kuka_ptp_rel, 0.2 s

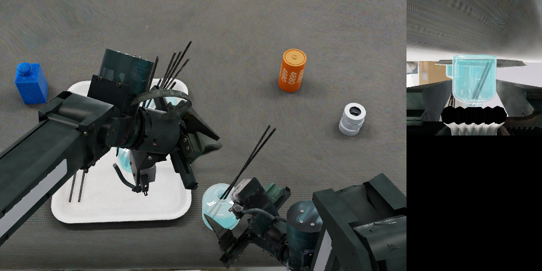R joints 16 132 40 77 -30 -11, 404 -39 44, 63 72 -27, -76 65 -2, 68. L joints -26 108 87 -30 34 -143, 414 -21 232, 25 -73 -63, -95 -32 -1, 13. Camera -3 -9 879, 55 1 -83, 1 -100 0

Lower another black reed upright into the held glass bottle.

R: PTP_REL {A1 -0.02, A2 -0.13, A3 0.09, A4 -0.22, A5 -0.02, A6 -0.01}
R: GRIP(55.2)
L: PTP_REL {A1 2.89, A2 1.88, A3 6.00, A4 -12.99, A5 -2.53, A6 22.21}
